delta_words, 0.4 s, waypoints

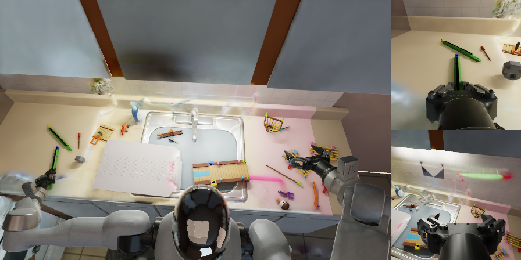R 379 737 376, -16 56 81, 98 -2 21, 102. L -791 1213 477, -16 51 85, 98 1 17, 19. Camera 1228, 1 85 52, 100 -1 0

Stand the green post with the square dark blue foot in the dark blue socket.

R left 4 down 4 away 10 tipaway 1 ccw 1 tipright 2 close 40 L right 1 up 6 tipright 1 close 19
